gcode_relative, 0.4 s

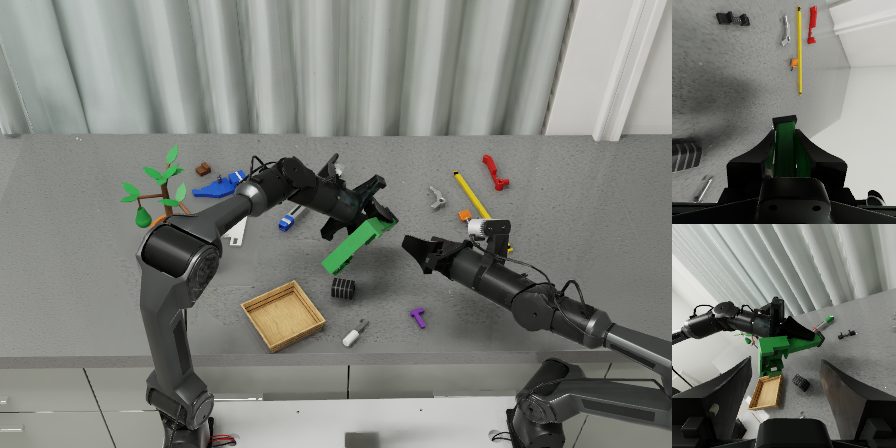R 183 -107 195, 70 70 -12, 53 -63 -57, 76. L 296 -38 144, 16 -77 -62, 9 -62 78, 22. Camera -653 64 1065, 71 -2 -70, -2 -100 0

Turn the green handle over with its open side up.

T1 G91 G1 X-22.1 Y70.1 Z-11.2 A7.5 B3.5 C6.4 S76.1
T2 G91 G1 X-18.5 Y36.1 Z9.1 A-10.5 B14.2 C10.6 S0.0
